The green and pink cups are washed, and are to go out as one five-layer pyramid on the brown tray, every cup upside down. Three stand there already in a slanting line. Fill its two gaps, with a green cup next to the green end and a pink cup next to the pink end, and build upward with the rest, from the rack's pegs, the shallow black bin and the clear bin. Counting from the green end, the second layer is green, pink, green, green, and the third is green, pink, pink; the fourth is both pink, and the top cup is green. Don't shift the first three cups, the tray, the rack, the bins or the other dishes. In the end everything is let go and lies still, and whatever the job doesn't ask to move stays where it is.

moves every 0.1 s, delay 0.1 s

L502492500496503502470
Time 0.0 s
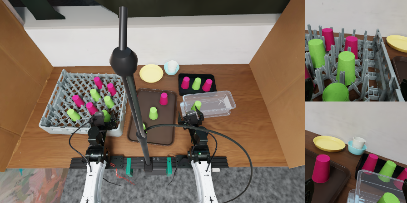C560 R547706353481504598595476519091 L427714353503511599600491498090

L504484501492505503470
L501482503482507506487
L498482505475507507500
L494488507468506508500
L492491509466507508500
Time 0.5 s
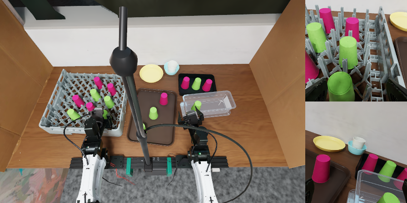C560 R547706353481504598595476519091 L426714353505541591600493497061

L488492512467506508500
L486494514468506507500
L488497515472505506500
L489500516477504505500
L491507511485502504500
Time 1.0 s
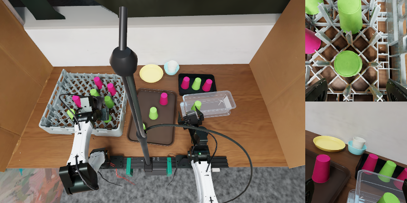C560 R547706353481504598595476519091 L423717356508584553600495493061

L493511507492501502500
L495510504497501502500
L496509503498500501500
L496506503
L496505501
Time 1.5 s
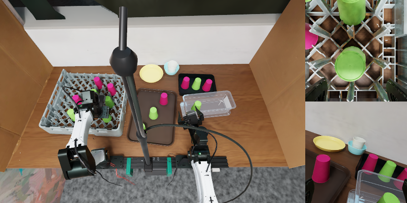C560 R547706353481504598595476519091 L421721358507590543600495493061

L496503501
L496502501
L496502501
L496502501
L497502501
L498502500
hold
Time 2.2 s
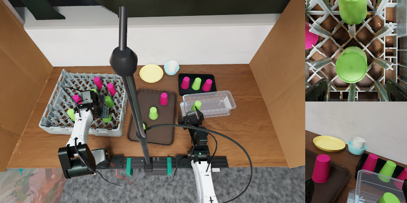C560 R547706353481504598595476519091 L421722358507590542600496493061

hold
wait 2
L499506502
L498512504
L498520505
L498524506
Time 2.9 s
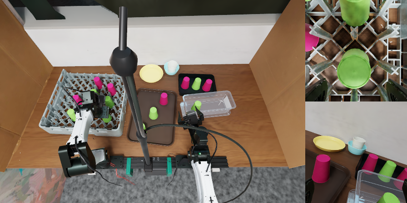C560 R547706353481504598595476519091 L420725359506590543600496493061

L498524506
L499523505
L500516503500501500495
L500511501500501500495
L501505500
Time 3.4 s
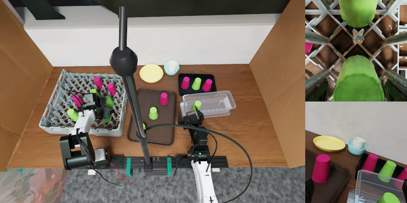C560 R547706353481504598595476519091 L419734362506590543600497493057

L501502500
hold
hold
hold
R503492507497503501476 L500499501500500500481
R506484513495505503476 L500498502500500500482
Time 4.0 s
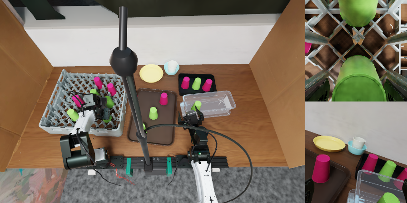C560 R547707353481504598595476519084 L419735362506590543600497493052

R508484530487508505490 L500482507504500500491
R509485542483509506500 L499466512507500501491
R511495561476511507500 L499451511508500501491
R514498573473512507500 L498439511509499501490
R516495585472514507500 L503428507508499501490
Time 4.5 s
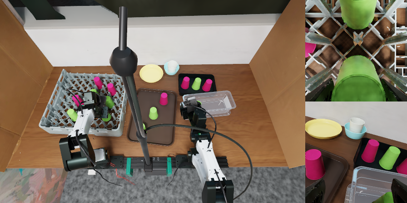C560 R549707369488533594597485517067 L419728362506590543600497493047

R518495589471515507500 L506421504507498500490
R520492592473515506500 L528427502509502498490
R520493594474515506500 L548437500511506496490
R519480599484513505500 L570468491509512494490
R517465604494512504500 L578492486508515494490
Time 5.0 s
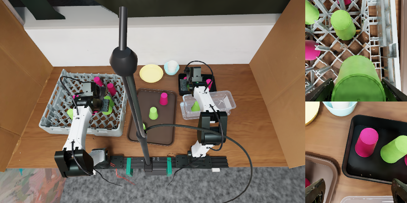C560 R554711406497576565600498507067 L430705361511587548599497484047

R513511565488510503500 L582505484508518493490
R509566523479508502500 L581511482507519494490
R507579498479506501500 L576517485505517495490
R506559499488504500500 L571523487504515497490
R506521501497503499500 L558522489501509498490
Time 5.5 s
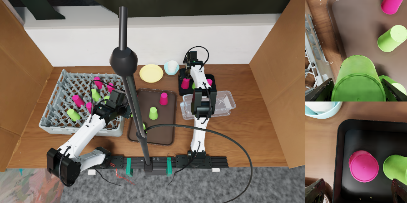C560 R557725425499589545600502498067 L466708356534579551587494451047

R505505501 L547518490500505499490
R505504500 L533510492500502499490
R505504500 L523508493500501499490
R505505500 L511505495
R505504500 L505501497
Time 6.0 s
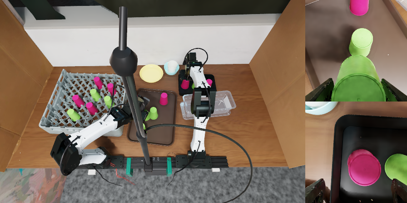C560 R557727425500590544600501498067 L483715353540578547581494442047

R504505500 L502499499
R503505499 L502499499
R502505499 L503499499
R501504499 L503499498
R500503500 L502499499
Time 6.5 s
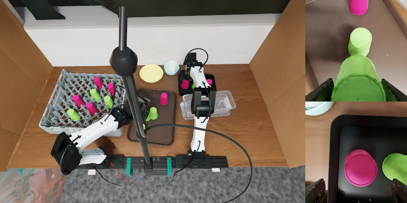C560 R558727425501590544600501496067 L483715353540578548581494442047

R500502500
R500502500
hold
hold
hold
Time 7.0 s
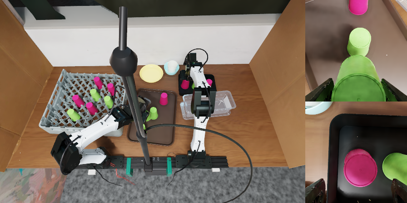C560 R558728425501590544600500496067 L484715353540578548582493443047

hold
R500505502 L502504500499500502490
R501511504 L503510500498500503490
R502519505 L504520501495500505490
R503524505 L505525502494500505490
R502524505 L505530502493500506490
R500522505 L505532502493500506490
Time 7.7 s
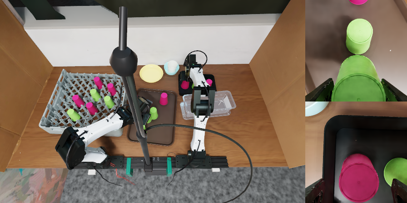C560 R559734428502590544600501495067 L485723353535583543582495443047

R499515503499499501488 L504531502493500506490
R499510501499499501488 L503529502494500505490
R499505501500499501494 L503523501495500503490
R499502501 L503518501496500502490
R498501500 L501514500497500502490
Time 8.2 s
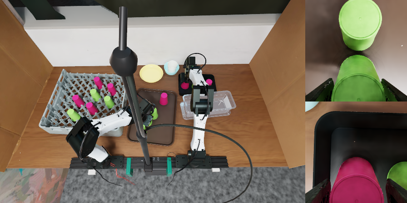C560 R560739429502590544600501495056 L486735354528589536582497444047

R497501499 L501510499
R497501499 L501505499
R498501499 L500503499
L500503498
L500503498
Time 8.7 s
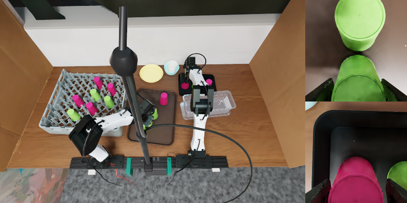C560 R560739429502590544600501495056 L487737354527590535583497444047

L500503498
L499503499
L500502499
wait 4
R500498501500500499481 L500499500500500500514
R500497501501500499481 L500498501500500500514
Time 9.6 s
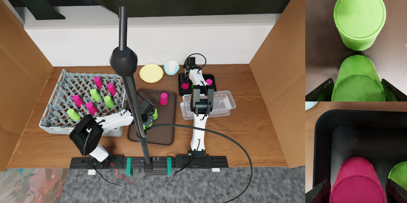C560 R559740429501590544600501495052 L487738354526590535583498444049

R500477506504500499490 L503483503503500497509
R500459510507500500490 L506468506506500493500
R500440509508500500490 L507450507509500490500
R500424510509500500490 L508434507512500488500
R500416506507501500490 L498428506509498490500
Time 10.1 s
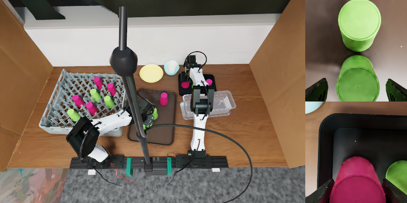C560 R559735429501591542600501496047 L487732354530588538583496444060

R500411505506503500490 L485429506506495492500
R493412484509506501490 L458455505503489495508
R486423465510509502490 L435478505501484496508
R477453436507512504490 L419492504499479498500
R467464423510514504490 L413499502498477500500
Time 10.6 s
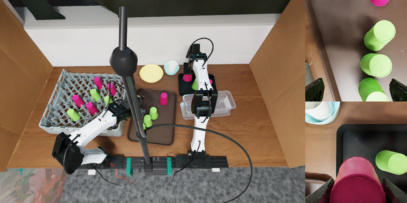C560 R558709421501589545600503491047 L471715355528585545590493457067

R463477416510516504490 L414497505499475500500
R466487415510518505490 L414496505499474500500
R465495422510519505490 L413494508498472500500
R462498426510520505490 L412492511498471500500
R444487463514517508490 L412491510499471501500
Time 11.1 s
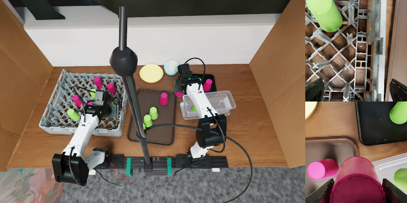C560 R540707385503585552597509480047 L432716358506587549600492502067

R431474497517515510490 L411487511500471501500
R440497508510511506490 L410487509501472502500
R454524504501508500490 L409487509500473502500
R473531500497505496490 L411487511502477503500
R483525498497503495490 L413485514503479505500
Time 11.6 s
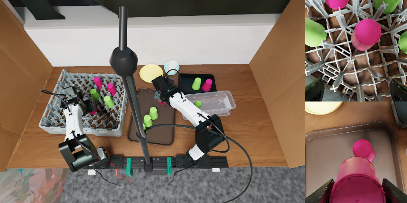C560 R514711379501582557596516475047 L393716360484590541587493548067

R493509499500503497490 L432501508500484504500
R498500501502503499490 L449518503497488502500
R500495501503503499490 L469522500496493501500
R500495501503502499490 L479516501497496501500
R500495501503502499490 L488505500
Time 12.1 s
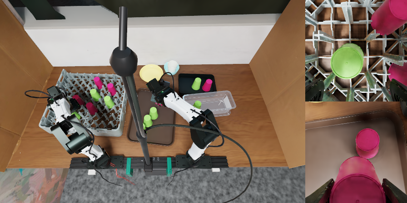C560 R511717378504584554596512474047 L372723363477591535576495564067

R500496501503502499490 L491499499
R500496501502502499490 L492496498500499503500
R501497500 L492496498
R500497500 L493496498
R500498500 L493496497
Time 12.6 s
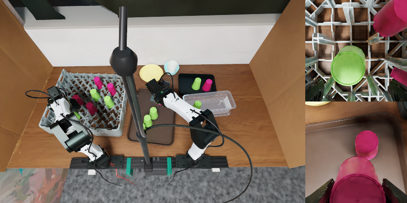C560 R511716379506583556595512473047 L371724363477591534576495565067

R500498500 L494496498
R500498500 L496497500
R499498500 L498497501
R499498500 L499497501
R499497501 L499497501
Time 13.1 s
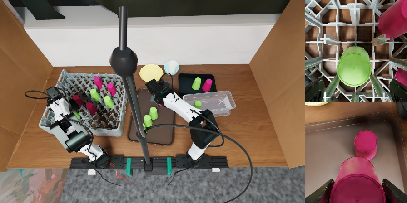C560 R512716378506583556595512472047 L370724362475591533576497565067

R499498501 L499497501
R499497501 L499497501
R499497501 L499497501
R499497501 L499497501
R499498501 L499497501
L500497501
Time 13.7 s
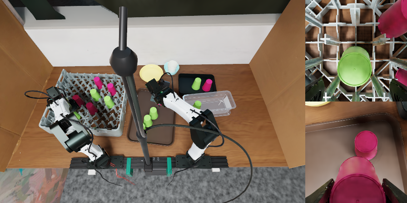C560 R511716379506583556595512472047 L369724362475591533576497565067

L500498501
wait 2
R498505500 L498504501
R497511500498500499490 L496509502
R495522501495500498490 L495518503
R494533502493500497490 L496528502
R494540502492500497490 L499535499497501496500
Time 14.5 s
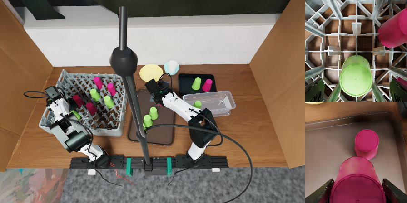C560 R511719379508584554596509472047 L366723365471588537576497565067

R494540502492500497490 L502539496495501495500
R496539501492500497490 L505534495495501495488
R496537501492500498490 L506528495495501496488
R497531501494500499490 L507523494496500496494
R497525502495500500490 L508520493496500496500
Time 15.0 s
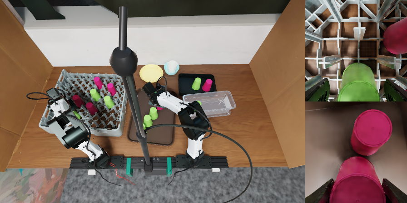C560 R509733380512588545596501472047 L364729366471588537576497565056

R498518502497500500490 L508520493496500496500
R499515501 L508519493496500496500
R500510501 L508519493496501496500
R501509500 L507515495497500496500
R502509499 L504508497
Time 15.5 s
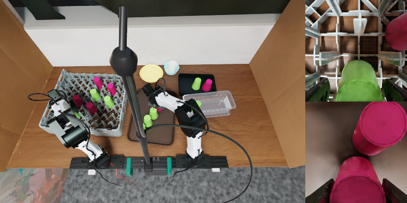C560 R508736380512589544596501472047 L365733365473590535576497565056

R502509499 L503503499
R502509499 L502502500
R502509499
R502508498
R502506497
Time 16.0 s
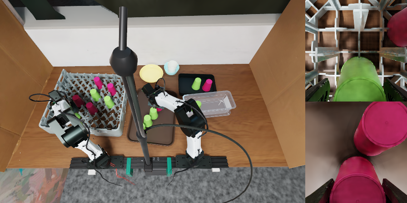C560 R508737381512589544596501472047 L366734365474590534576497566056

R502505498
R502504498
R502504497
R502503498
R501502499
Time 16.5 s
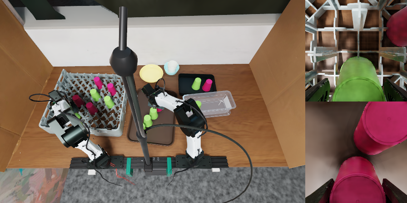C560 R508738380512590543596501472047 L366734365474590534576497565056

R501501499
hold
hold
hold
hold
R500498501500500500514 L500498501500501501482
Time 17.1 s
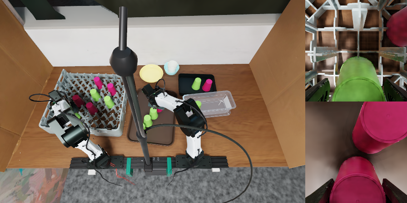C560 R508739380512590542596500472047 L366734365474590534575497566056

R499497502500500500514 L499497501500501501482
R499484502503500502509 L496479505503500503491
R499471503506501504500 L493461509506500505491
R496447506510499506500 L493443508506500506491
R493425509514498508500 L493427508507500506490
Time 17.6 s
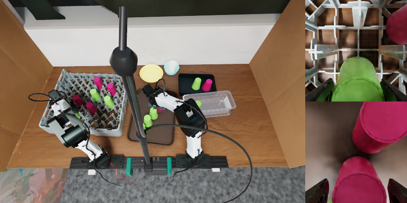C560 R509737380512590543596501472060 L366732364475591533575497566047

R503419507513493507500 L502413507507500506490
R516422503509488505500 L511407507507500506490
R547452493503483500507 L539428508506505505490
R567477487501479498507 L563452509505509504490
R581492482499478496500 L582475509503515502490
